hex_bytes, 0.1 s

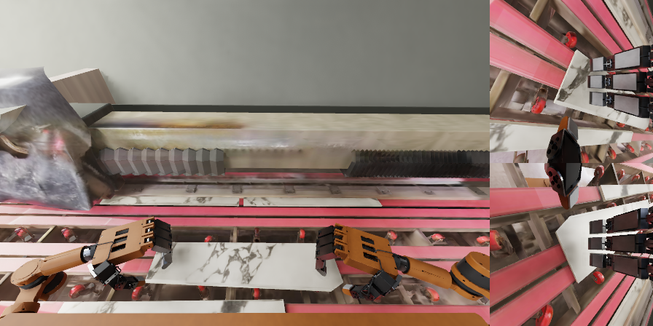R 318 656 185, 0 96 -28, 27 -27 -92, 54, tips -131 -49 135, -153 -111 132, -131 -140 130, -108 -165 117. L -323 654 207, -3 97 -25, 38 24 89, 55, tips -132 57 132, -149 120 129, -122 146 128, -98 171 117. Base. Camera 716, 0 63 77, 100 -1 0

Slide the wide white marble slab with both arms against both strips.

7708DF8427B481072285A80080080080080080080080080080080080074A74984184F8118DB8C2800800800800800800800800800800800800800800800
